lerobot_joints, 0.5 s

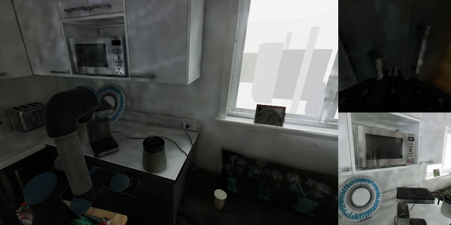R joints -256 -67 153 -159 -43 -2, 363 -156 96, 65 38 -66, -71 0 -70, 1. Camera -304 -721 868, 87 35 -35, 37 -93 -1
{"j1.pos": -255.5, "j2.pos": -67.0, "j3.pos": 152.6, "j4.pos": -158.6, "j5.pos": -43.5, "j6.pos": -2.1, "grip.pos": 1}

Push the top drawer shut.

{"j1.pos": -254.5, "j2.pos": -66.5, "j3.pos": 152.2, "j4.pos": -159.7, "j5.pos": -43.2, "j6.pos": -0.7, "grip.pos": 0}
